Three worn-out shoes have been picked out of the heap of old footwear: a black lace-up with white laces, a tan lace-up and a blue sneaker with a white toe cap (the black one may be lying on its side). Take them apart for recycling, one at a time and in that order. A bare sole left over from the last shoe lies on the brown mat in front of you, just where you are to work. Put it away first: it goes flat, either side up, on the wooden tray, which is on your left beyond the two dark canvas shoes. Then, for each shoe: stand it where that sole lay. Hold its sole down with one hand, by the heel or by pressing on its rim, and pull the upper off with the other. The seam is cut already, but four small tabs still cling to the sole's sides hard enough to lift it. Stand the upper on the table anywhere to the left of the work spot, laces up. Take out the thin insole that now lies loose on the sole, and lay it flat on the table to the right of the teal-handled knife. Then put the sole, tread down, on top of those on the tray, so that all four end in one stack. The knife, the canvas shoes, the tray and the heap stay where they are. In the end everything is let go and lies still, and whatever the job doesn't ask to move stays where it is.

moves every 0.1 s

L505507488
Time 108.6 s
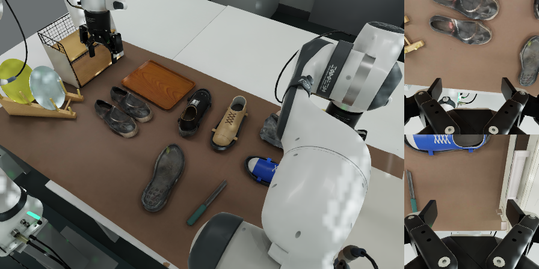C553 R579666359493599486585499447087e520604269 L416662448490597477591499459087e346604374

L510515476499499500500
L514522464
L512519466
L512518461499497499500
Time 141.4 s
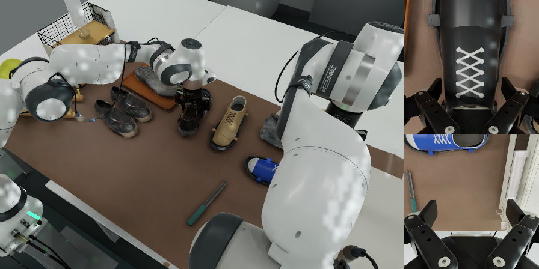C553 R579666359493599486585499447087e520604269 L491736455500600499595500468087e390641396

hold
hold
L499500501501501500460
L499500501501501500460
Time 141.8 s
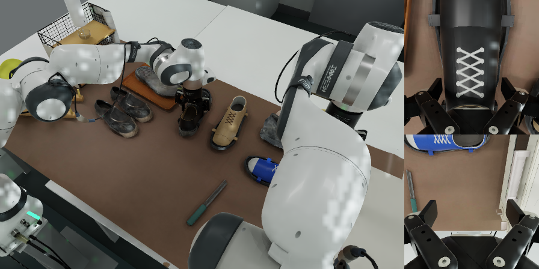C553 R579666359493599486585499447087e520604269 L491736455500600499595500468079e390641396

L499500501501501500460
L500500500500500500460
L500500500500500500460
L500500500500500500460
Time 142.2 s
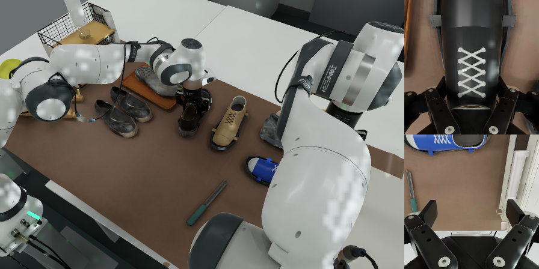C553 R579666359493599486585499447087e520604269 L491736455499600500595500468072e390641396

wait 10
L500491500
L500482500
L500469500
L500456501
L499460501
L498469501
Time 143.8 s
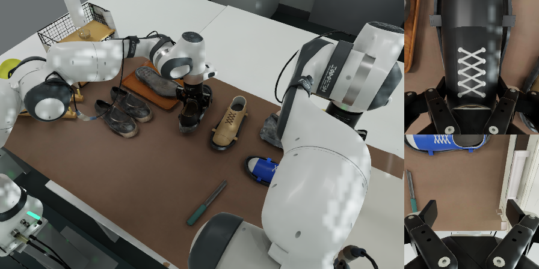C553 R579666359493599486585499447087e520604269 L491728455500600500595500468072e390640396

L497481500
L497489499
L497491499
L497491499
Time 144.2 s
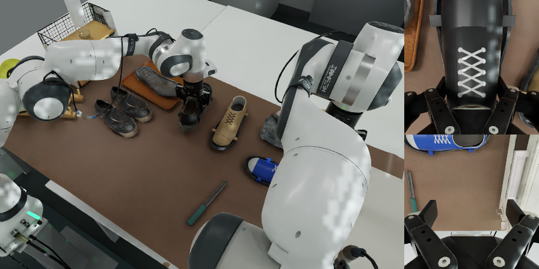C553 R579666359493599486585499447087e520604269 L491727455499600500595500468072e389640396

L497491499
L498492500
L498494500
L499497499
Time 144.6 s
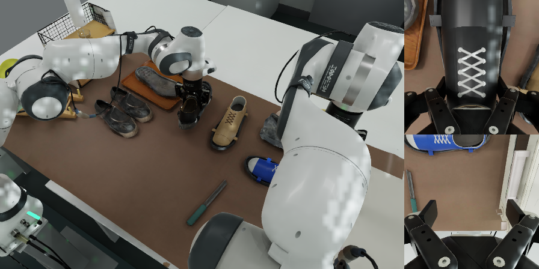C553 R579666359493599486585499447087e520604269 L491724455499600500595501468072e389639395

hold
L500502499
L500503499
L500503499
L500503499
L500502499
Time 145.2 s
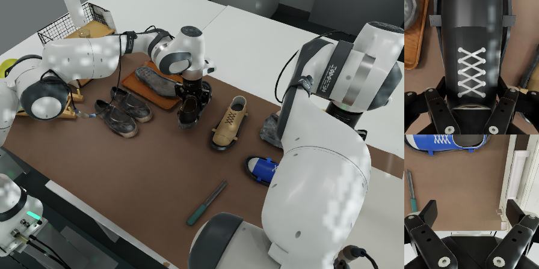C553 R579666359493599486585499447087e520604269 L490724455499600500595501468072e389639395

hold
hold
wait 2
R487504495502500499500 L498500489500501499490
R473507489503499498500 L494501477
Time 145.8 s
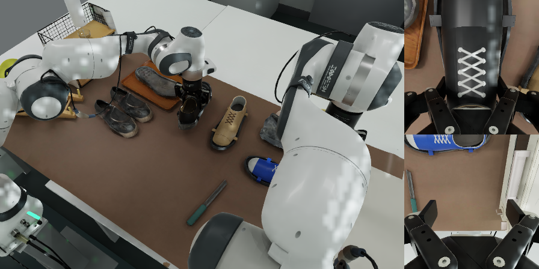C553 R578666359493599486585499448087e519603268 L490725454499600500595501468072e388638395

R460511484505499497500 L490500466500502499490
R460509482505500497500 L489498466
R456509477506500497500 L486495463
R455509475506500496500 L485495463500500500490
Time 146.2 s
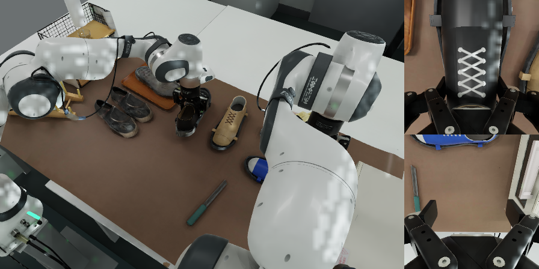C553 R568669357494599489586500449087e514601260 L488726446499600499594500465072e385632391

R453512474507500496500 L484496460500500499490
R460511477506500497500 L486497467
R459513477506500496500 L486497466501500499490
R459513477507501496500 L485497464
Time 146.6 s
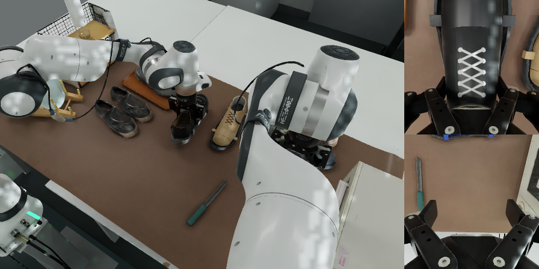C553 R557671352497600494587499450087e507600249 L485726436499600499593500463072e381625387

R455515478508501496500 L485497461500500499490
R461513480507501497500 L487496467
R459513479507500497500 L487496467
R458513480508500497500 L487496466500500499490
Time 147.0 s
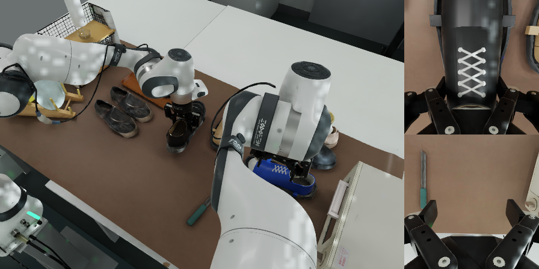C553 R546675348501600498587498451087e502601238 L481726426499600499592501462072e378620383

R453515480509500497500 L487496462
R460512483508501498500 L489496467
R458513481508501498500 L489495466501500498490
R458514482509501498500 L489495465
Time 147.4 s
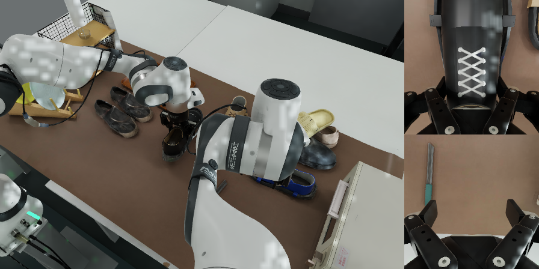C553 R535679344504600503588498452087e498603228 L478726417499600499592501460072e374616379

R454516482510501498500 L488496462500500498490
R461513484509501498500 L489495468
R460514483508501498500 L489495468
R459514483508501498500 L489495467500499499490
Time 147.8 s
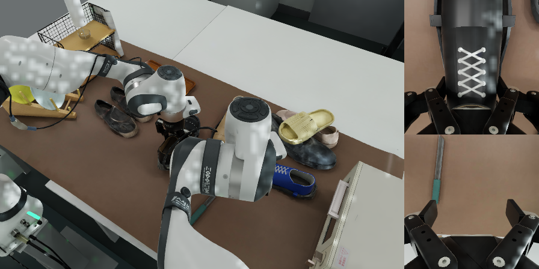C553 R524683341507599509588498452087e494606219 L474727407498600500591501458072e370613375

R455517484508501498500 L489495463
R463514486507501499500 L491495467500499498490
R463515486507500499500 L491494466500500498490
R462516487508500499500 L490494465
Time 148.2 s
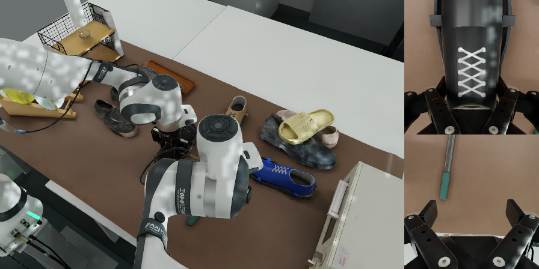C553 R512687338508599512588498453087e493610212 L471727398498600500590502457072e367611371

R457518487508501499500 L488494462
R464516488507501499500 L491494468499499498490
R465517489507501498500 L490495467499500498490
R464518491508501498500 L490496466
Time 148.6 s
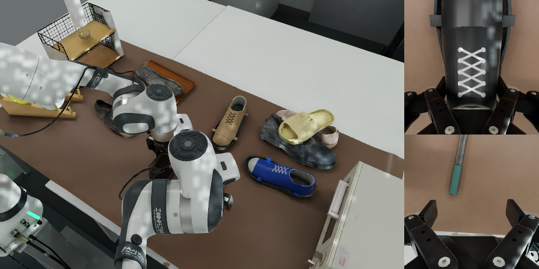C553 R502692336510598516589498454087e492612207 L468727390498600500590502456072e364609368

R460520492509501498500 L490497463500500498490
R467517492508501499500 L492497468
R467518492508501498500 L493500472
R467518494508501498500 L494504476499499497490
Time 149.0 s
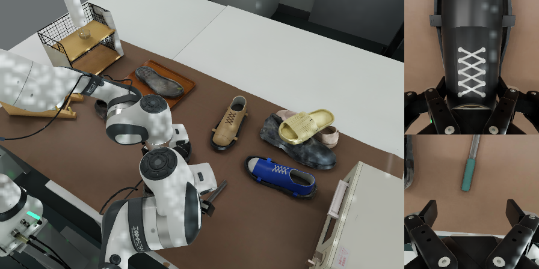C553 R490698335513597521589498454087e492614204 L465729380498600500589502454072e362607365

R462520495509500498500 L495508478499498497490
R469517495508500499500 L496507482499498498490
R469518497508500499500 L499504487
R467520499508501499500 L502501492
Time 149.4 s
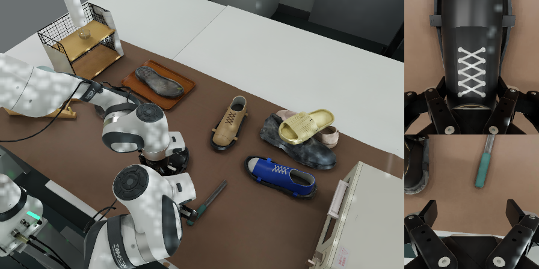C553 R479704335516595527589498455087e491615203 L463732376498600500589502454072e361607365

R462522500508501499500 L504500495500498498490
R468520500507501499500 L505499496500498498490
R466522503504500500500 L505501496
R465524506 L505502496
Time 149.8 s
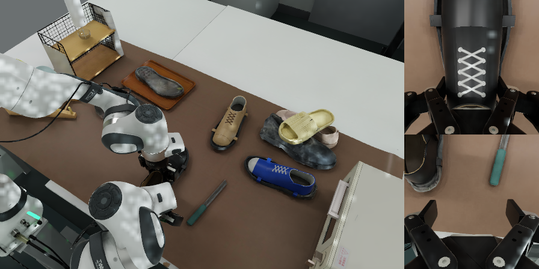C553 R470709335519592533590498456087e489615204 L462733375498600500589501454072e361607365

R460526508 L505503496
R468521508500502503500 L506502497
R467520514499502503500 L507502497
R468519519499502503500 L507502497
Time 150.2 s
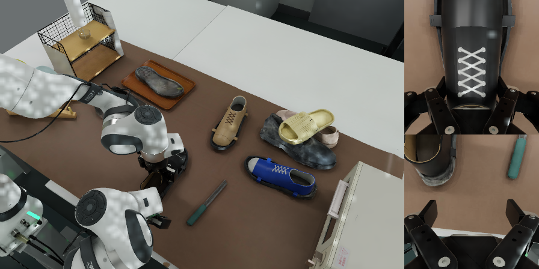C553 R461716336518592534590499456087e486611211 L462734375498600500589501454072e361607365

R468519521 L507503497
R470518520 L507503497
R478512515e485493530 L508503497
R484511513e488495525 L508502497
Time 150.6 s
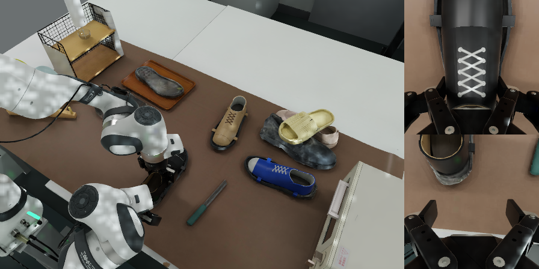C553 R453721340516593532589500455087e482609221 L462735375498600500589501454072e362607365

R489511512 L508502498
R492511511 L508502498
R493510510 L508502498
R494509510 L508501498
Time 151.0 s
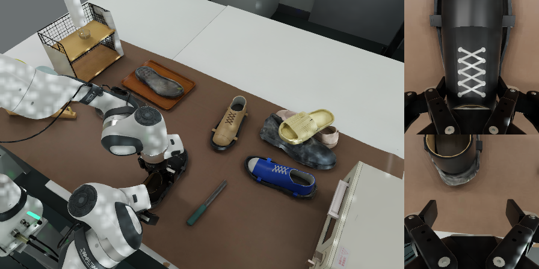C553 R451725341516593532589500455087e479608225 L462735375498600499589501454072e362607365

R494508509 L508501498
R493508509 L508501498
R493508509 L507501498
R494506509 L505501499
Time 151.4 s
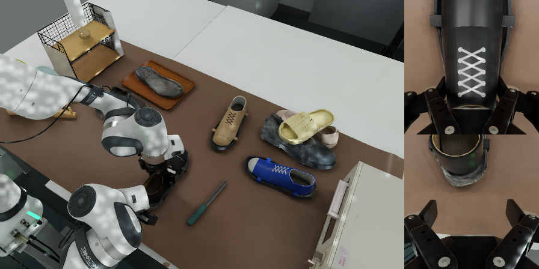C553 R450727342516593532589500455087e478607228 L463736374500600499589500455072e362607365

R496503508 L504500500
R497501507 L503500502
R497499506 L503499502
R497499506 L502500502
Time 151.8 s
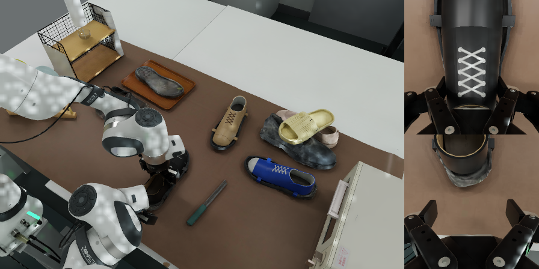C553 R450728343516593532589500455087e478607230 L464736374500600499590500456072e363607365

R498499506 L501500502
R498499505 L500500502
R499500503
hold
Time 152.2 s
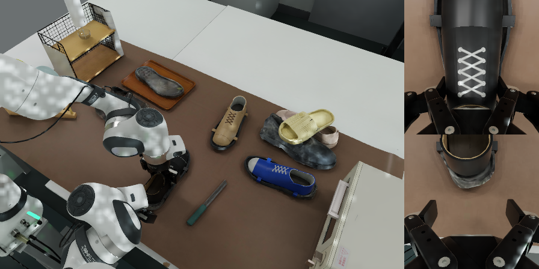C553 R449728344517593533589500455087e478607231 L464736374500600500589500455072e363608365

hold
hold
hold
hold
hold
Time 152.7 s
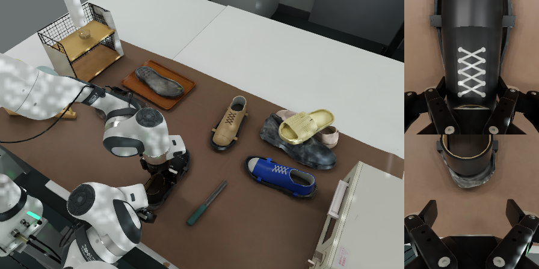C553 R449728344516593533589500455087e478607231 L464736375500600500589500455072e363608365

L499499500500500500515
L499499500500500500515
L499499500500500500515
L499500500500500500512
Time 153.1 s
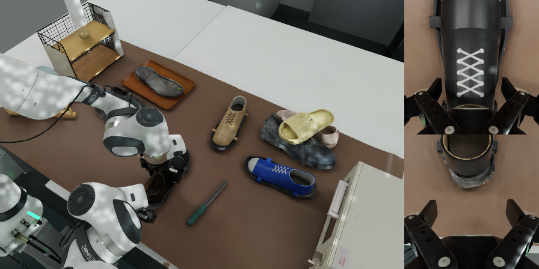C553 R449728344516593533589500455087e478607231 L465735375500600500589499455087e363608365

L497501500
L495502499
L496502499
L496502499
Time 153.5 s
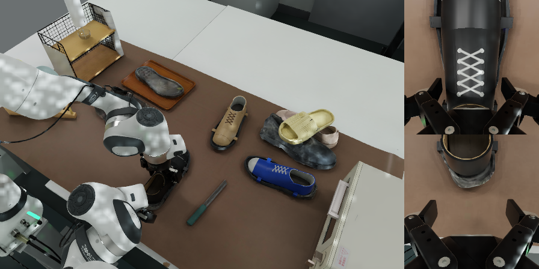C553 R449728344516593533589500455087e478607231 L464735375500600500589500455086e363608365

L497502499
L497502500
L497501500
L498501500
hold
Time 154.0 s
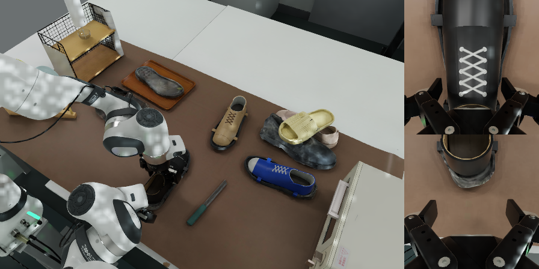C553 R449728344516593533589500455087e478607231 L464736374499600500589500455086e363608365

R505503509 L500499498496500501500
R509507517 L500498497493500503500
R510514521 L499497495490500504500
R508520519 L501497494488500504500
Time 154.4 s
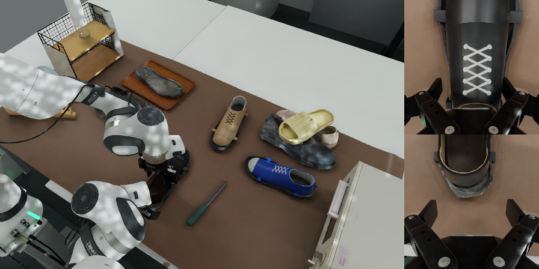C553 R452729348519592535589499455087e476607234 L462736374497600497590502456086e363608365

R504522515 L504496494488501504500
R500520511498500502500 L506498495489501503500
R497517509498499503500 L507499494490501503500
R497513507 L508501494491501502500
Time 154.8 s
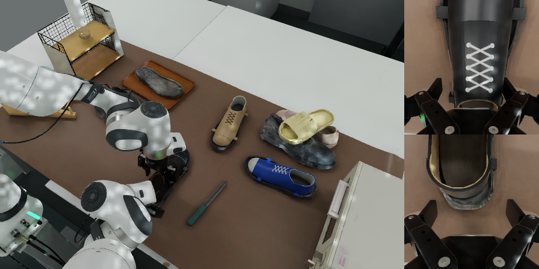C553 R454735351518592535589499455087e474607241 L461734374493599491590502456087e363608366

R497511506 L508502494491501502500
R498509506 L508502494491501502500
R498509506 L508502494491501502500
R498509506 L508502494491501502500
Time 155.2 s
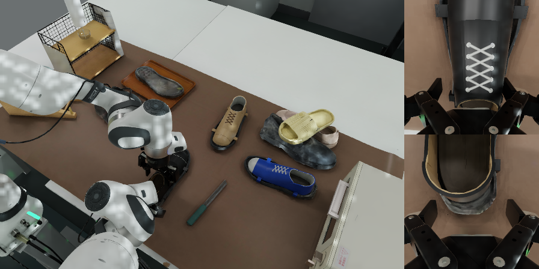C553 R455738352518592535590499456087e474607245 L461734373492599488590502456087e364608367

R497506505 L508502494492501501500
R497504504 L508502494492501501500
R496501503 L508502494493500500500
R496500502 L508502494493500500500
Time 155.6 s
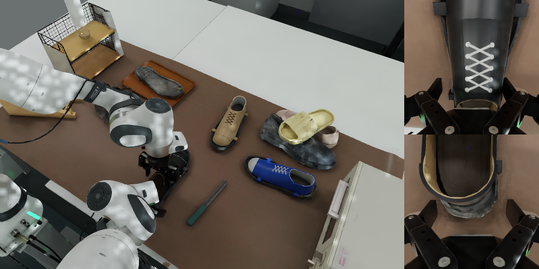C553 R455739353518592534590499456087e473607247 L461734373491598485590502456087e365609367

R496500502 L508502496495501500500
R497500502 L507502497497501500500
R497500502 L505501497
R498501501 L502500497
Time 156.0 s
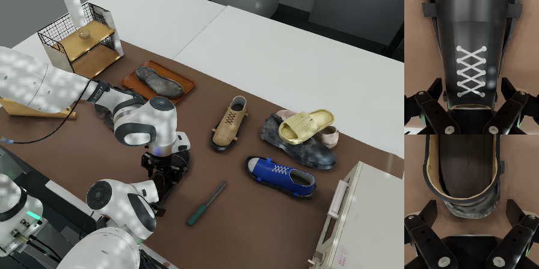C553 R454739353517592534590500456087e474607248 L463735372491598482589500455087e367610369

L500499499
L498498500
L498498501
L498498501
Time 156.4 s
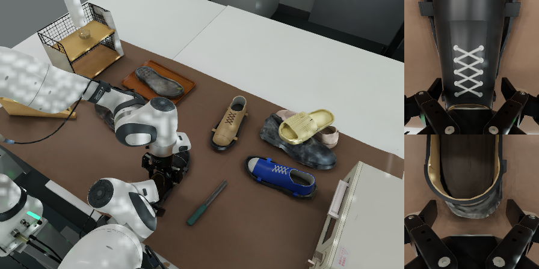C553 R454740353516593533590501455087e475606249 L463735372491598481589500455087e367610369

L498498501
L498498501
L498498501
L498498501
L498498500
R502499501501501499460 L498498500500500500460
R502499501501500499460 L498499500500500500460
R502499501501500499460 L498500500500500500460
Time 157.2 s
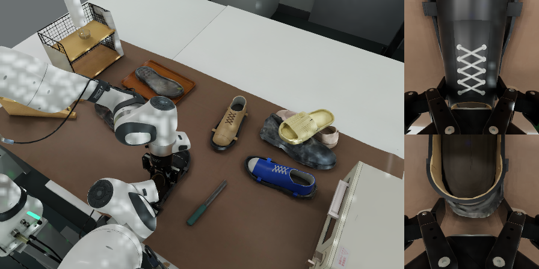C553 R454740353516593533590501455070e475606249 L463735372490598481589500455070e367610369

R501499501501500499460 L499501500500500500460
R501499501501500499460 L500502499500500499460
R501499501501500499460 L500501499500499499460
R501499501501500499460
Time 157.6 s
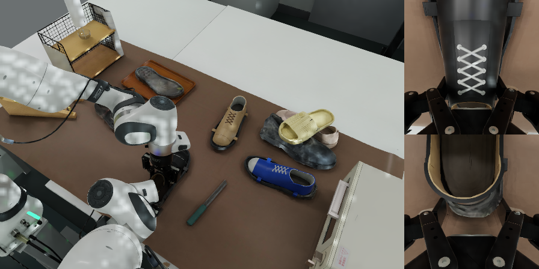C553 R454740353516593533590501456067e475606249 L463734372490598481589500455070e367610369

R501499501
R501499501
R501499501
R501499501
R501499501
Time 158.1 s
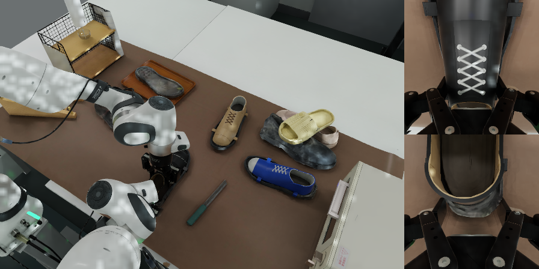C553 R454740353516593534590500456067e474606248 L463735372491598481589500455070e366610368

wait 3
R501500501
R501502501
R501502501
R501502501
R501502501 L501494499
R501502501 L501487499
R501502501 L501480499
R501502501 L501473500
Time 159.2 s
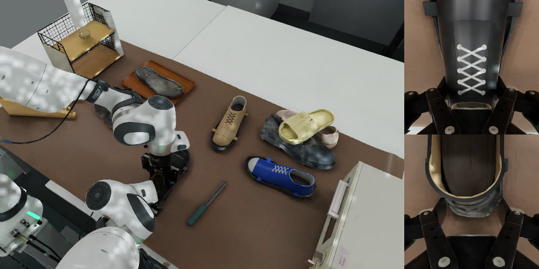C553 R454740353517592534590500456067e473607248 L463734372491598481590499456070e366609368

R501502501 L498459501
R501502500 L495446502
R501502499 L495450501
R502502499 L484453508
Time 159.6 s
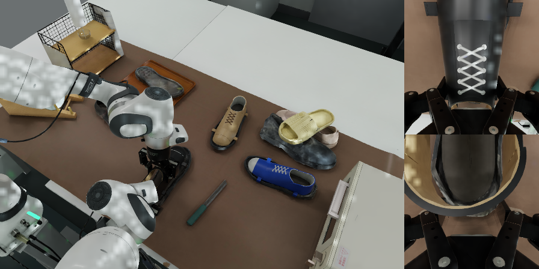C553 R454740354517592535589501455066e473607248 L462724372492598480590498457070e361607366

R501502498 L473462515502502501490
R499502497 L466469520501503502490
R499501497 L463478523501503501490
R499500497 L464484522501503501490
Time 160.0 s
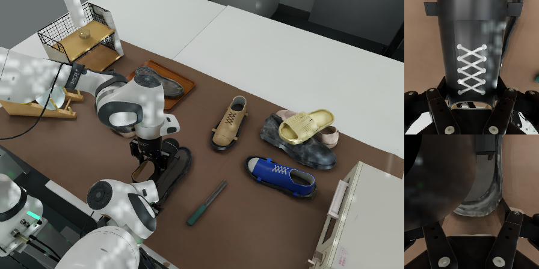C553 R454740354517592535589501455066e473607248 L455717375492598480590499457070e354604363

R499500497 L468489519502503501490
R499499497 L472491515502503501490
R499499497 L477491512501503501490
R499498497 L481491511
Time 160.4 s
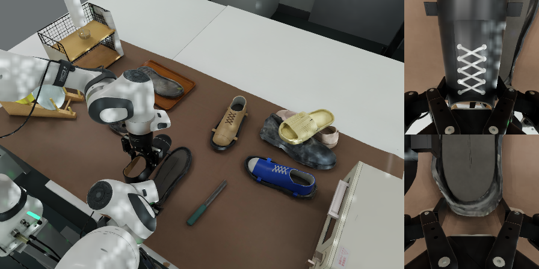C553 R454740354517592535589501455066e473607248 L448716378492598480590499457070e348603361

R499498497 L483491511
R499498497 L485491511
R499498497 L485491511501503501490
R499497497 L485491511501503501490
